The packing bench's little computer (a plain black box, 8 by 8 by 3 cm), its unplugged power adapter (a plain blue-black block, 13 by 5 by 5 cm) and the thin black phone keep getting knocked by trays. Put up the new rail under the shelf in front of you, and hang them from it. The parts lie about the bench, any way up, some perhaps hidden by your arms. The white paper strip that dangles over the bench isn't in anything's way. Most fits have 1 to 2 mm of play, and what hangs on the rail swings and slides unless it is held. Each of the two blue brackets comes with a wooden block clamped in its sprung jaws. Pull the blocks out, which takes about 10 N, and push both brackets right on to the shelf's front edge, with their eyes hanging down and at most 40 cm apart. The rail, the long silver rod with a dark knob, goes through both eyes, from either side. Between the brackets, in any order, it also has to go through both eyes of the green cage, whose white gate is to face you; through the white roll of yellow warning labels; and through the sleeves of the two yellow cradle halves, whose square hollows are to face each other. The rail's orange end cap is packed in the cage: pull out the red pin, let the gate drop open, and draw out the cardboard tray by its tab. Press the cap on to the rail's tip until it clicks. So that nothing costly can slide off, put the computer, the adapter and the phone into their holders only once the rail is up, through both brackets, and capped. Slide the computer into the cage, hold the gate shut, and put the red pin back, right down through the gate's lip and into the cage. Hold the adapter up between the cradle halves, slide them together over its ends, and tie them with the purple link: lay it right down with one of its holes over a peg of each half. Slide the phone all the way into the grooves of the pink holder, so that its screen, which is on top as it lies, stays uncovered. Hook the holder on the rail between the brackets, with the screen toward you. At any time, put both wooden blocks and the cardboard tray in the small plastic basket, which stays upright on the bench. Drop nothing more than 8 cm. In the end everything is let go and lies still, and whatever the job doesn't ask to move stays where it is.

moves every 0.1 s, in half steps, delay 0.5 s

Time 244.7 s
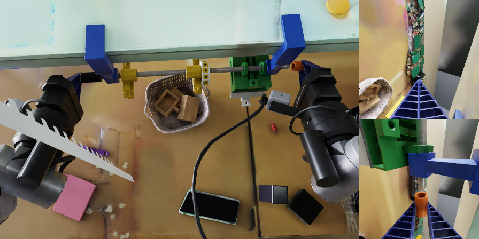C576 R573650320497549587499413549022e618608212 L440653317504550587497413550000e390642215

R487500498 L502496499
R489500499
R489500499
R487500500
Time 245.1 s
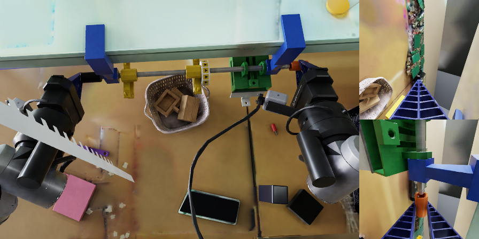C576 R571650320497549587499413549022e617609214 L441653317505550587498413550000e390642215

R489500499
R487500498
R485500499
R485500499
